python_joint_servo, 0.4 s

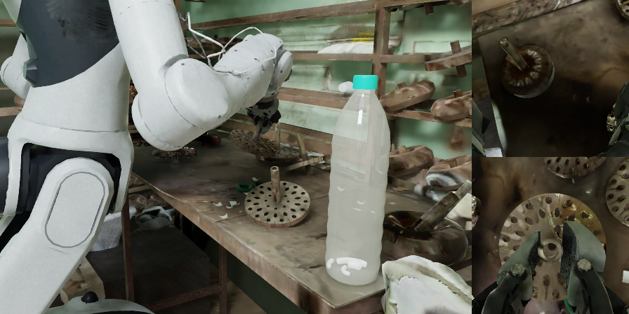R joints -79 -54 66 -120 -36 2 57, 377 -62 144, 41 66 -63, 60 -72 -36, 17. L joints 109 -80 -122 -133 51 -30 -61, 356 347 208, 78 -22 -58, -27 -96 0, 120. Camera -205 -962 313, 48 85 -23, 87 -49 0
right.servo_j([-1.382, -0.942, 1.145, -2.087, -0.623, 0.043, 0.999])
right.gripper.move(0.017)
left.servo_j([1.898, -1.402, -2.137, -2.321, 0.896, -0.529, -1.068])
left.gripper.move(0.120)

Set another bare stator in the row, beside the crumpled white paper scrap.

right.servo_j([-1.437, -0.938, 1.271, -2.073, -0.636, 0.126, 0.974])
right.gripper.move(0.000)
